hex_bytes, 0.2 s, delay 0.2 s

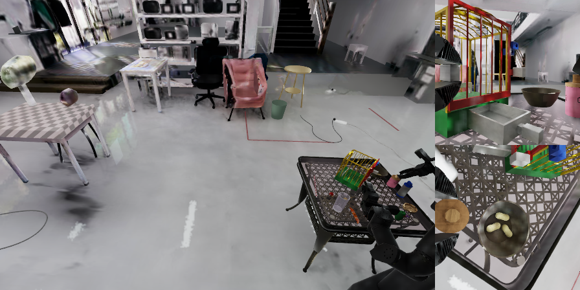R 1221 949 963, -35 82 45, 79 0 61, 44. L 944 955 884, 35 0 94, 0 100 0, 22. Camera 1055, 0 59 81, 100 0 0

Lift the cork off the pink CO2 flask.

7F67FD844800800800882800800800800800800FF5
